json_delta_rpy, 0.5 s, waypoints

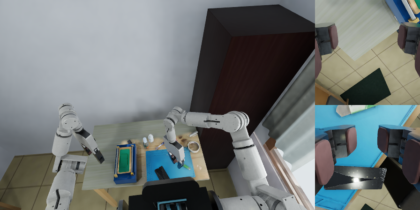R 390 -124 80, -14 -15 -98, -83 -51 20, 43. L 438 432 241, -9 -2 -100, -65 -75 7, 102. Camera -77 33 1257, 67 -4 -74, -10 -99 -3

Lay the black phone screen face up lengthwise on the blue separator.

{"right": {"position": {"x": 75.9, "y": -64.6, "z": 2.7}, "rotation": {"roll": 6.8, "pitch": -1.9, "yaw": 20.2}, "grip": 0.39}, "left": {"position": {"x": 0.0, "y": 0.1, "z": 0.0}}}
